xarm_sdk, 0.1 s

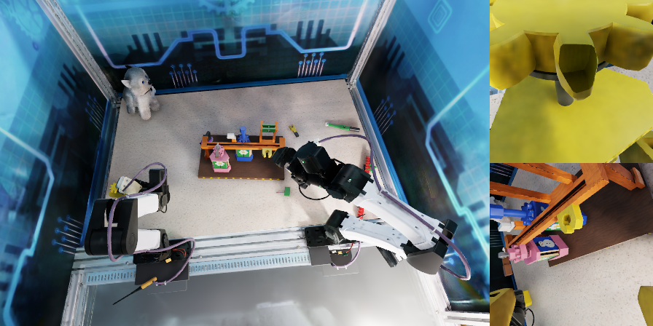R 194 -138 222, 61 43 -67, -33 -63 -70, 84. L 212 440 58, 29 87 -39, 95 -32 1, 55. Camera -185 9 982, 46 -2 -89, -9 -100 -2
right.set_servo_cartesian([194.4, -138.3, 222.1, -133.6, -14.1, -42.0])
right.set_gripper_position(764)
left.set_servo_cartesian([212.2, 440.0, 58.1, 179.2, -67.3, 72.2])
left.set_gripper_position(499)

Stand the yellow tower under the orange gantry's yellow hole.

right.set_servo_cartesian([194.3, -138.3, 222.0, -133.6, -14.1, -42.0])
right.set_gripper_position(765)
left.set_servo_cartesian([211.1, 440.0, 58.1, 180.5, -67.2, 71.0])
left.set_gripper_position(128)
